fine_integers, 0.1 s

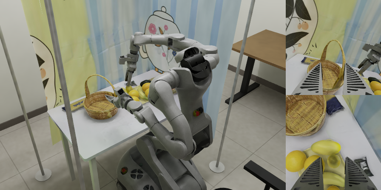R 624 -56 112, 6 22 -97, 89 -44 -5, 72. L 410 226 244, 97 -12 -22, -6 -96 29, 69. Camera -853 1010 1237, 64 -53 -56, -64 -77 0
62439,-5609,11226,-25308,-15585,-2497,7193,40993,22562,24395,22603,1978,17671,6943

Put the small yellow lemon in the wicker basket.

62042,-6517,10302,-26728,-13983,-1684,7558,40995,22560,24419,22618,1971,17667,7020
